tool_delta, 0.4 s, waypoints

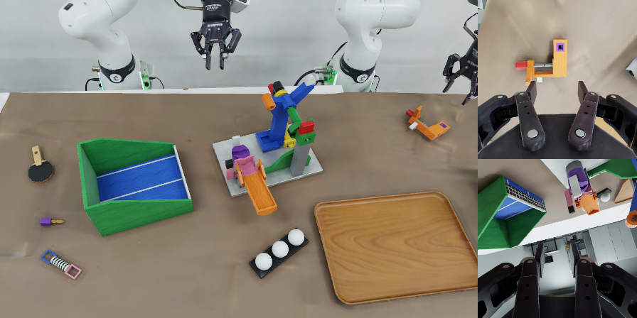R -48 664 775, -2 51 -86, 96 -22 -15, 33. L 630 747 758, -11 98 -15, 57 -6 -82, 58. Camera 896, 2 82 58, 100 -2 0

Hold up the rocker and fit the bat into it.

R443433507538496564499 L527511576507501501501
